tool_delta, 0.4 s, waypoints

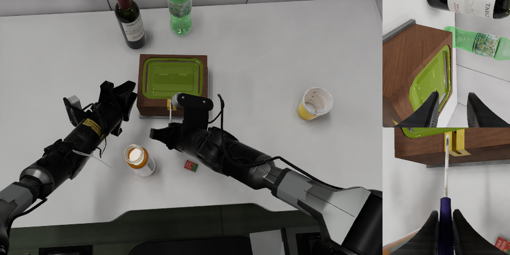R -44 742 189, -42 83 36, 89 46 -1, 12. L -140 710 277, 43 42 80, 3 -89 45, 25. Camera 862, 0 97 26, 100 0 0

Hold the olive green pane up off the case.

R495508508496499500488 L500500500500500500499
